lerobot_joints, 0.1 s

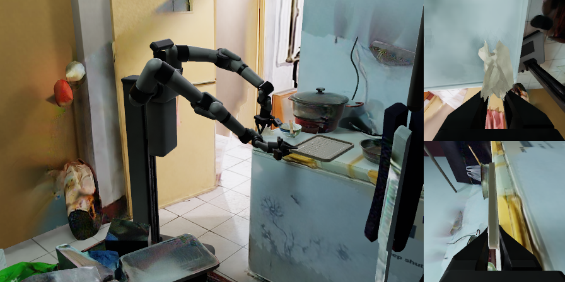R joints -51 -31 -130 -16 -134 -21 -44, 627 136 15, 97 25 -6, -6 -1 -100, 14. L joints -82 35 -95 -64 71 66 -28, 421 302 30, -15 6 -99, -48 -88 1, 24. Camera 870 -1716 726, -32 88 -34, 94 34 0
{"right_j1.pos": -50.6, "right_j2.pos": -31.4, "right_j3.pos": -129.8, "right_j4.pos": -15.6, "right_j5.pos": -134.0, "right_j6.pos": -20.8, "right_j7.pos": -43.6, "right_grip.pos": 15, "left_j1.pos": -81.9, "left_j2.pos": 35.4, "left_j3.pos": -94.5, "left_j4.pos": -64.0, "left_j5.pos": 71.1, "left_j6.pos": 65.8, "left_j7.pos": -27.6, "left_grip.pos": 27}

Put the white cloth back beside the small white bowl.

{"right_j1.pos": -50.4, "right_j2.pos": -31.3, "right_j3.pos": -130.0, "right_j4.pos": -15.9, "right_j5.pos": -134.1, "right_j6.pos": -20.9, "right_j7.pos": -43.4, "right_grip.pos": 0, "left_j1.pos": -82.0, "left_j2.pos": 35.2, "left_j3.pos": -94.5, "left_j4.pos": -64.1, "left_j5.pos": 71.3, "left_j6.pos": 65.8, "left_j7.pos": -26.7, "left_grip.pos": 0}
